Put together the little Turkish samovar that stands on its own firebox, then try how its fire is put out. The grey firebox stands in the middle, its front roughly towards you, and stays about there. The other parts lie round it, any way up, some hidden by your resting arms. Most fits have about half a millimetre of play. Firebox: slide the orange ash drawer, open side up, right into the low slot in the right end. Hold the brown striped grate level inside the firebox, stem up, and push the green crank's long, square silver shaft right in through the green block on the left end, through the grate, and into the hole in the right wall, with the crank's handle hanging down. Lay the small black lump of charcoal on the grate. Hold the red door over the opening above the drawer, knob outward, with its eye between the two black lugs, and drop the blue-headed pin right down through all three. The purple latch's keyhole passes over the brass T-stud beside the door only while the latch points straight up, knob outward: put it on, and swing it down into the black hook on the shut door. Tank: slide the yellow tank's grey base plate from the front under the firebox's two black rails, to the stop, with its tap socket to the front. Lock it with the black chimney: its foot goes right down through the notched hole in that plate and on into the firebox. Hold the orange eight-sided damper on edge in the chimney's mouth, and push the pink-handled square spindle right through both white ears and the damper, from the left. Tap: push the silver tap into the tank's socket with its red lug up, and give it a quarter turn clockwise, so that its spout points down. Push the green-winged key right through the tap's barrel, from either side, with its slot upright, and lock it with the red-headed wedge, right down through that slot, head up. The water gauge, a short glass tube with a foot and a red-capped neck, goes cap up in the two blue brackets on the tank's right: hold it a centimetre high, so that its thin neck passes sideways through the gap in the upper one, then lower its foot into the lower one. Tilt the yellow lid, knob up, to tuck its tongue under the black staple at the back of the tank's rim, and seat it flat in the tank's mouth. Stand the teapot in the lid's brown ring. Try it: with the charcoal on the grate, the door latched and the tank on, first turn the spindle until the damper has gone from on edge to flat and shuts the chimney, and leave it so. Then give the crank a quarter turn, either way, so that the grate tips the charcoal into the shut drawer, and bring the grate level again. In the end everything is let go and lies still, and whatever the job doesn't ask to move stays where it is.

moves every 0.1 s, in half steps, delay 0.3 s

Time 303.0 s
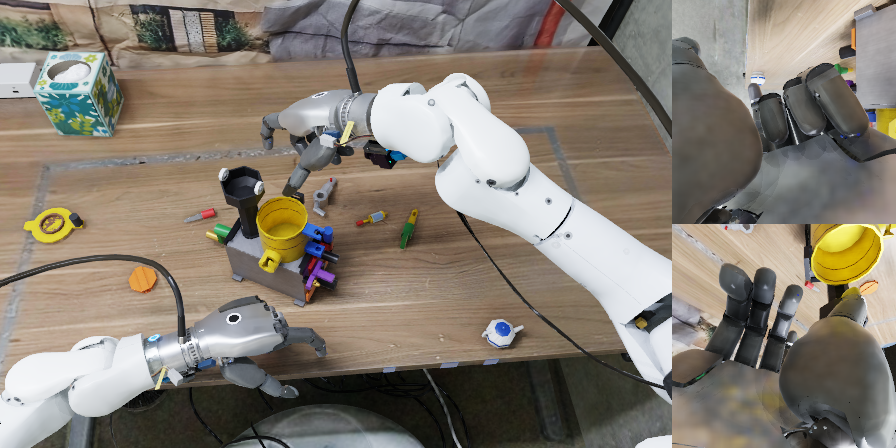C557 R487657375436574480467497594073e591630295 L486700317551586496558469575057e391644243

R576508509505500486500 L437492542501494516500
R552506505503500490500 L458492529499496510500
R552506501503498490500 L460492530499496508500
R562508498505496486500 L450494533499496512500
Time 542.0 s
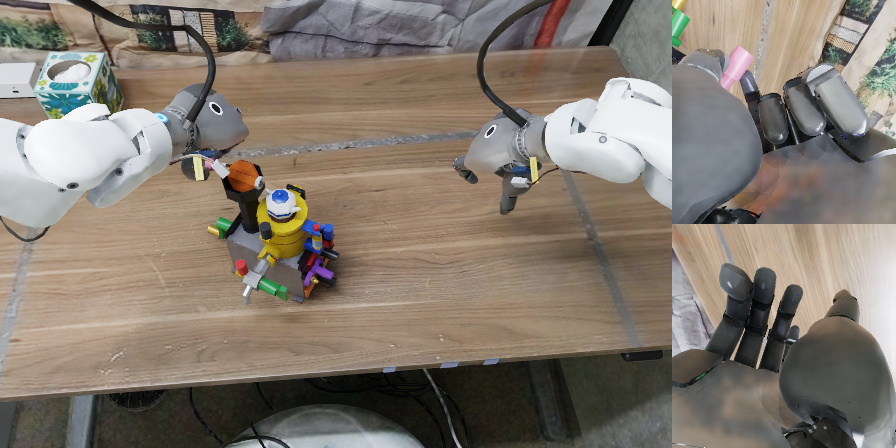C557 R560667370495599487453509588058e618608271 L456659379453585524542497591014e403545299

L504496506467500516490
L505498508469500514490
L505498508469500514490
L505498508469500514490
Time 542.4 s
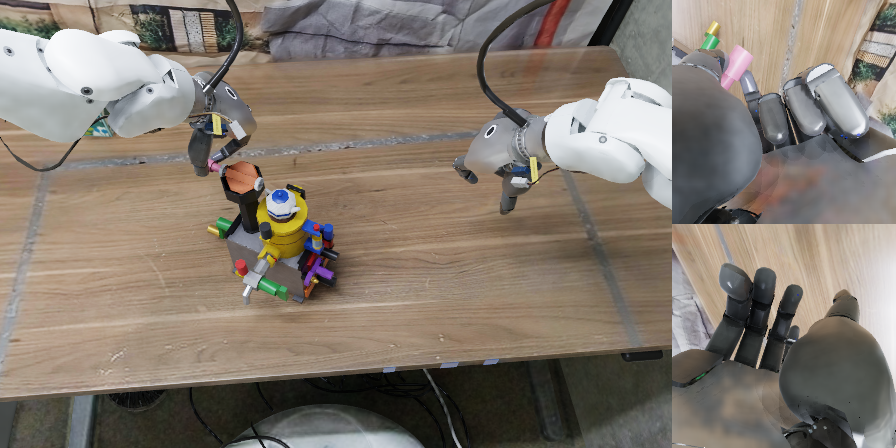C557 R560667370495599487453509588058e618608271 L455659378443582503540525588014e411543303

L505498510469502514490
L505500510469500514490
L505500510469500514490
L505500512469500514490
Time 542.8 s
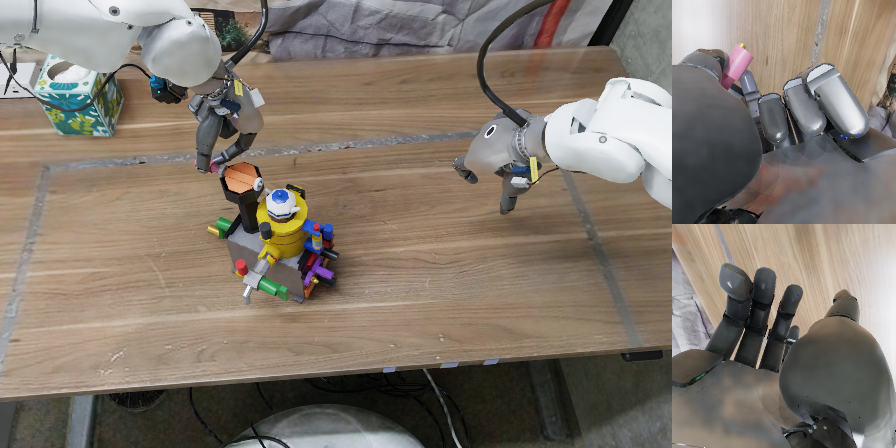C557 R560667370495599487453509588058e618608271 L455659378435574484537549579014e421549310

L505500512469500514490
L505502512483498509490
L505502510
L502498504
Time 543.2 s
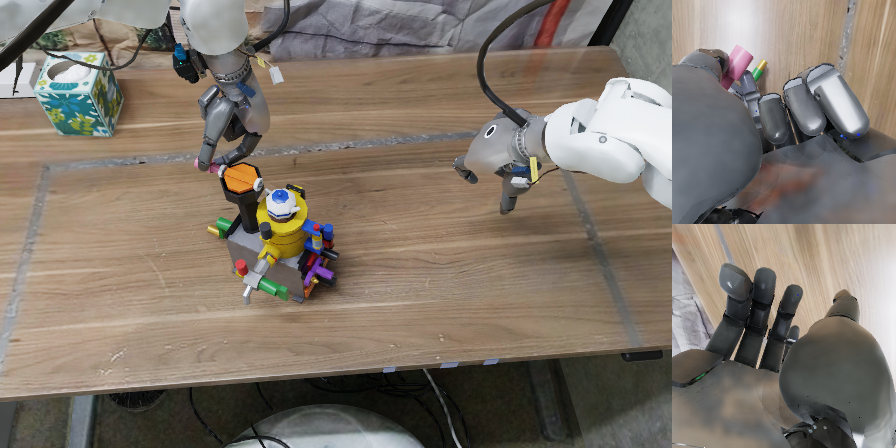C557 R560667370495599487453509588058e618608271 L456659378427560468530571564014e432562317

hold
hold
L502500500494500502490
L502500500488500505490
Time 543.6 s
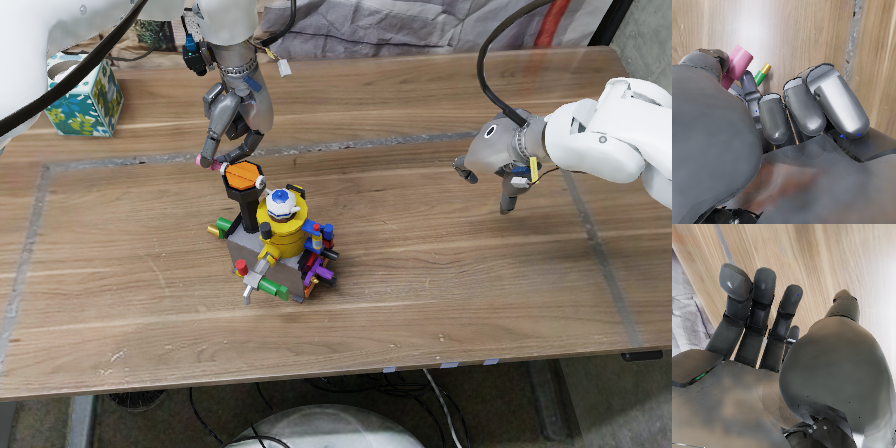C557 R560667370495599487453509588058e618608271 L456659379426559466528572564014e438571319

L504502504492500503490
L506504506
hold
hold
hold
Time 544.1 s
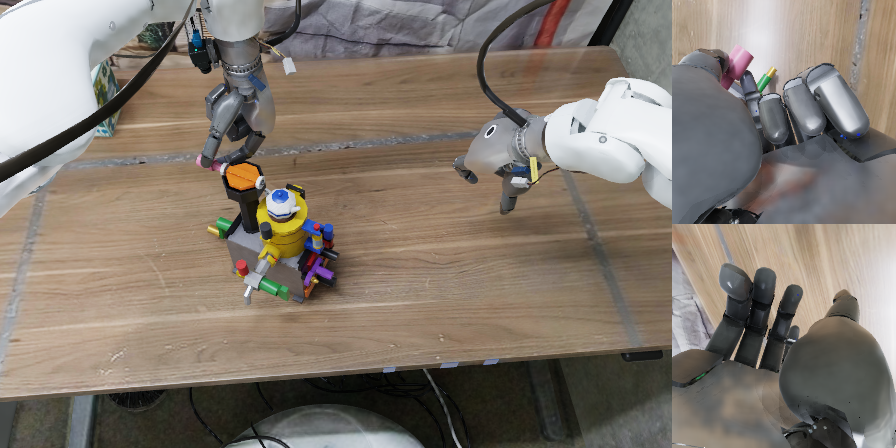C557 R560667370495599487453509588058e618608271 L456659379425555463526576560014e442577320

L502500500500502500516
L500500500500502500516
L500500500500500500512
hold
hold
